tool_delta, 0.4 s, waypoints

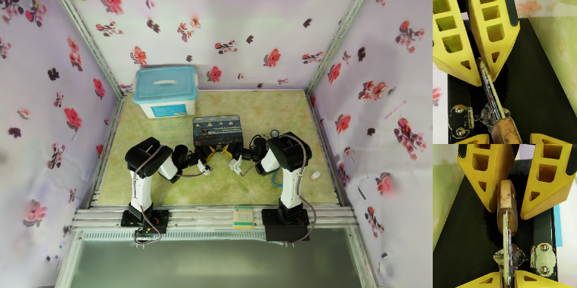R 42 889 477, -94 18 31, -16 -98 10, 4. L -17 895 468, 85 23 47, -19 97 -12, 19. Camera 950, 0 87 50, 100 0 0

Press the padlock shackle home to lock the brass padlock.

R495497501501497501496 L497508499497498498497
